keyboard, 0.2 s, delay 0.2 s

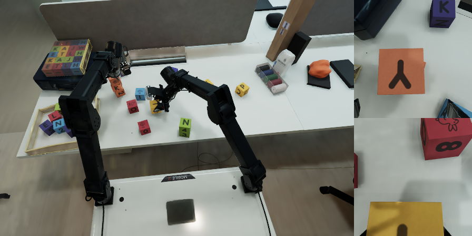R -130 797 597, -66 74 -16, -20 3 98, 43. L -319 672 692, -30 81 50, 87 2 49, 77. Camera 843, -2 83 55, 100 2 0

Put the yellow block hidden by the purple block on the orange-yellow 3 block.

R> d51 r13 w9 e7 x43 L> d18 f4 s28 k1 e1 z2
